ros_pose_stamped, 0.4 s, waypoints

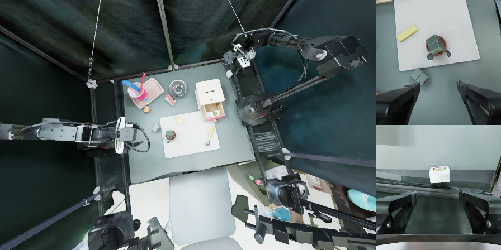R 298 -407 80, -1 -1 -100, 100 9 -1, 60. L -43 224 185, -9 -50 -86, -98 17 0, 53. Camera -122 3 715, 16 -3 -99, -20 -98 0
right_pose: {position: {x: 0.2980, y: -0.4069, z: 0.0801}, orientation: {x: -0.673, y: -0.739, z: 0.004, w: 0.000}}
right_gripper: {position: 0.0603}
left_pose: {position: {x: -0.0427, y: 0.2243, z: 0.1848}, orientation: {x: 0.620, y: -0.739, z: 0.171, w: 0.201}}
left_gripper: {position: 0.0530}

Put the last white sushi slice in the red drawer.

right_pose: {position: {x: 0.3002, y: -0.3915, z: 0.0397}, orientation: {x: -0.665, y: -0.747, z: 0.001, w: 0.001}}
right_gripper: {position: 0.0608}
left_pose: {position: {x: -0.0427, y: 0.2244, z: 0.1846}, orientation: {x: 0.620, y: -0.739, z: 0.171, w: 0.201}}
left_gripper: {position: 0.0526}
